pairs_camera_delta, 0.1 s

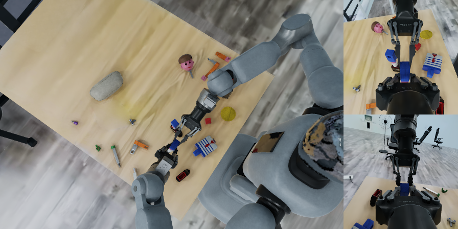R 19 112 1185, -57 78 25, -81 -58 -2, 24. L 7 129 1213, 28 -39 88, 81 58 0, 24. Camera 1356, -1 -22 -97

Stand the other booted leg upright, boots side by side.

R: position x=+0 y=+1 z=+0 rotation rx=-0.1 ry=-0.1 rz=+0.0 grip=+19 | L: grip=-24
